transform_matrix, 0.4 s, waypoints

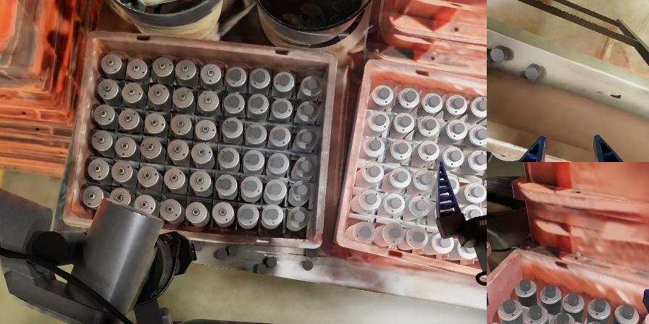R 339 -318 229, 93 25 -27, 27 -96 2, 101. L 193 113 143, 5 -4 -100, -30 95 -5, 29. Camera 180 -12 1020, 17 1 -98, 7 -100 0
right matrix: 0.257 0.266 0.929 0.339 0.090 -0.964 0.251 -0.318 0.962 0.019 -0.272 0.229; gripper: 0.101
left matrix: -0.953 -0.299 0.051 0.193 -0.301 0.953 -0.038 0.113 -0.037 -0.052 -0.998 0.143; gripper: 0.029

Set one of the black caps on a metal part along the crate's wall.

left matrix: -0.976 -0.211 0.048 0.186 -0.211 0.978 0.007 0.105 -0.049 -0.004 -0.999 0.139
